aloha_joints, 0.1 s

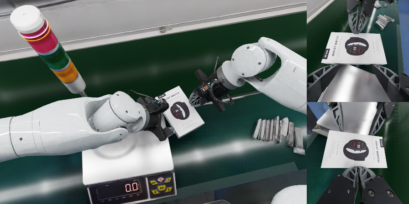R joints -36 -18 30 -111 18 11 71, 362 -182 147, 1 49 -87, 95 28 16, 0. L joints 0 -51 16 -122 -93 40 15, 326 -74 139, 17 -56 -82, -96 -30 1, 79. Camera 106 11 782, 41 -8 -91, -20 -98 0
[-0.008, -0.898, 0.272, -2.121, -1.627, 0.704, 0.257, 1.00, -0.622, -0.320, 0.525, -1.931, 0.309, 0.196, 1.236, 0.00]

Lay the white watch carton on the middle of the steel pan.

[-0.050, -0.853, 0.307, -2.148, -1.572, 0.692, 0.181, 1.00, -0.632, -0.333, 0.524, -1.964, 0.343, 0.245, 1.222, 0.00]
